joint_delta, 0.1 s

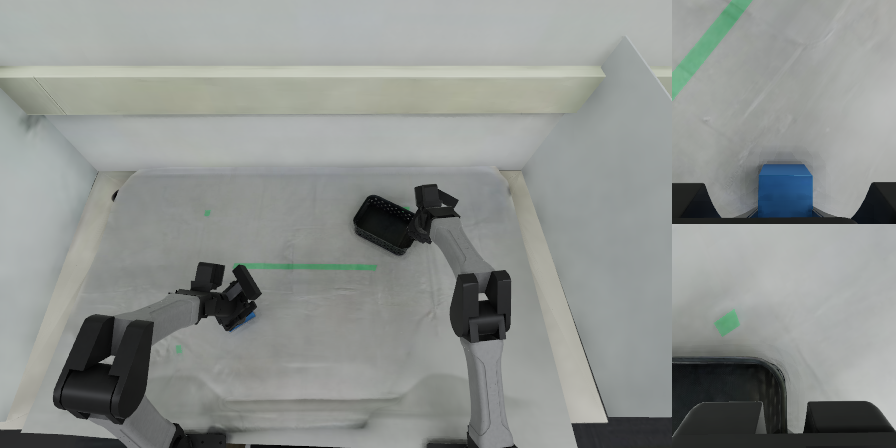R joints 8 153 127 -40 10 35, 567 -245 43, 43 -12 -89, -47 -87 -11, 3. L joints -6 108 48 -12 20 45, 314 260 27, 25 -37 -90, -80 -60 2, 37. Camera 79 -9 986, 49 0 -87, 3 -100 1

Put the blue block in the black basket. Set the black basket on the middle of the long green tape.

R515464493466509514497 L499472505471497493463
